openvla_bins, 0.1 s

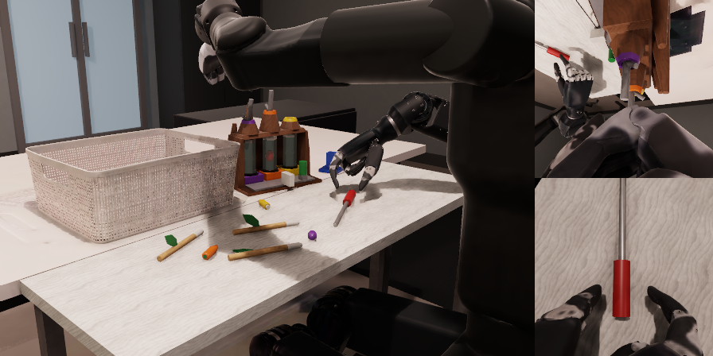R 172 17 1096, -18 94 -30, -95 -8 30, 41, tips 6 88 172, 8 150 180, -12 101 122, -23 102 122, -37 101 124. L -46 -203 1147, 68 58 45, -38 -25 89, 38, tips 29 103 164, 31 165 168, 30 111 106, 50 114 101, 65 118 97. Camera 357, 0 -96 -28

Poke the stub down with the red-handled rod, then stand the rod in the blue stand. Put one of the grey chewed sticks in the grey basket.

128 128 128 128 128 128 106 128 128 128 128 128 128 128 128 128 128 128 128 128 128 128 128 130 129 128 128 128 92 128 128 128 128 128 128 128 128 128 128 128 128 128 128 128
